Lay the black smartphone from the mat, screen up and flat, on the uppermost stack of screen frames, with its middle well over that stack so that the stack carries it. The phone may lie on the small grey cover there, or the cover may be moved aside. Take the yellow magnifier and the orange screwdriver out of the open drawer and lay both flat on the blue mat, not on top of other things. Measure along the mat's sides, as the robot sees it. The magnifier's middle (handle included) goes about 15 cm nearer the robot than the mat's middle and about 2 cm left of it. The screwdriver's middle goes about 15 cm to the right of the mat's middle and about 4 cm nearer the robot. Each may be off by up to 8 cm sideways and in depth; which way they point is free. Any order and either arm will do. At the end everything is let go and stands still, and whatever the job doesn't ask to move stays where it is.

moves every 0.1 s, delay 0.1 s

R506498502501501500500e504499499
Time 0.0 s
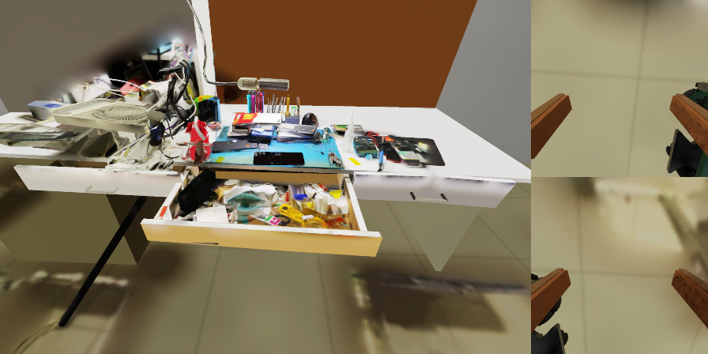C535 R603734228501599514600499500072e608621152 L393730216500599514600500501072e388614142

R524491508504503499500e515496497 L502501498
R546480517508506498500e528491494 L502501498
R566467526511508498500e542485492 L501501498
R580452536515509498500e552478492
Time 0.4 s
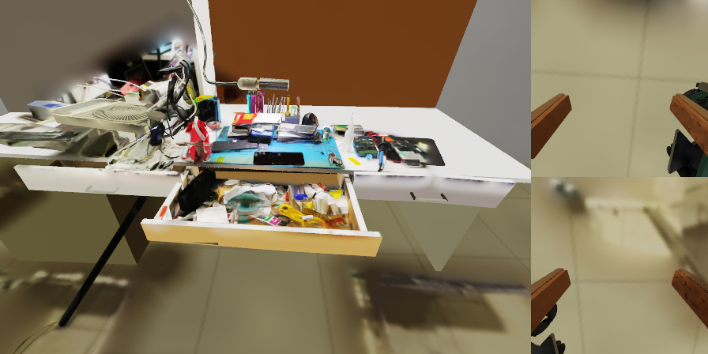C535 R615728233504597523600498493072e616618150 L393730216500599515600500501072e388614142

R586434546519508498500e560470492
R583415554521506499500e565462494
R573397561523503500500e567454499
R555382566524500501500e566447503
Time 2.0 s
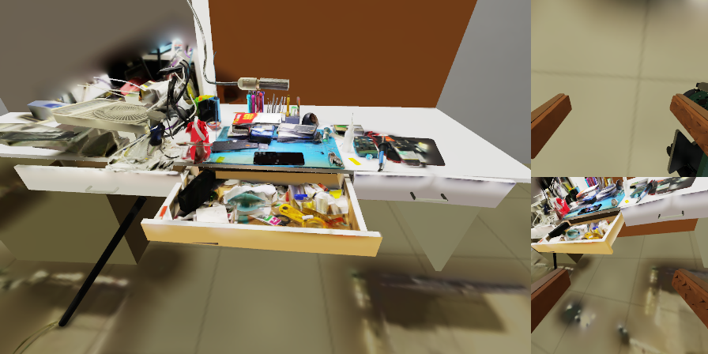C536 R629592296466543584593530522072e681552163 L393730216500599515600500501072e388614142

R498501499
R498501499
R498501500
hold
hold
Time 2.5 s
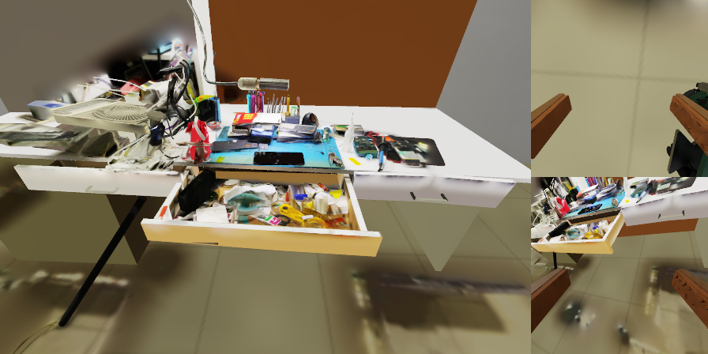C536 R629592296466543584593530523072e681552164 L393730216500599515600500501072e388614142

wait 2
B505500500
B510500501
B515501502
B518501502
B519502503
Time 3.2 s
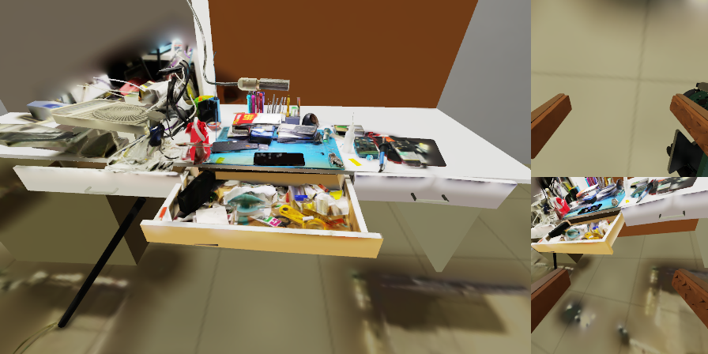C535 R632594301465543583592530523072e685553169 L396732219500599515600500502072e392616145

B519502503
B519502503
B519502504
B519502504
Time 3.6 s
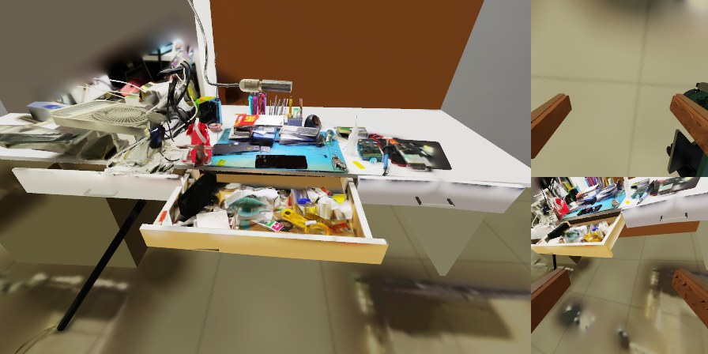C535 R627590298464543583592530524072e681550166 L392728214500599515600500502072e389612140

B519502503
B520502503
B520502503
B520502503
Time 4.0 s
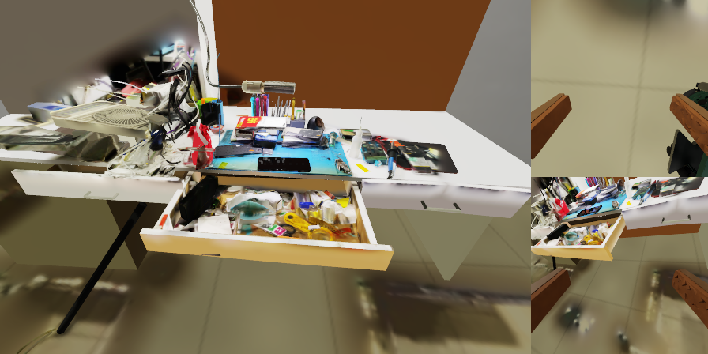C535 R631593305464543583592530524072e685552173 L396731221500599515600500502072e393614147

B519502504
B519502504
B519502504
B519503503
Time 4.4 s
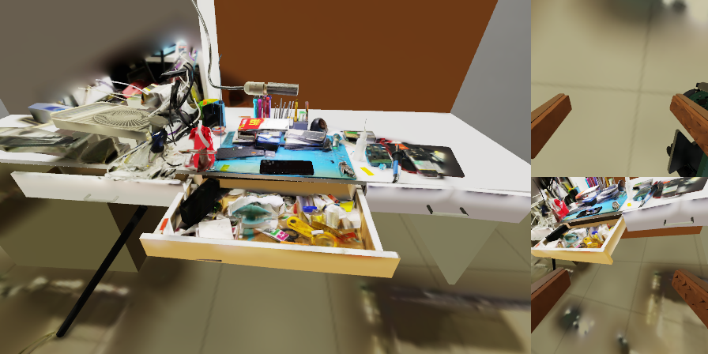C535 R634596303465543584593530523072e686555171 L398734222500599515600500501072e394617148

B519503503
B519503503
B520502503
B520502503
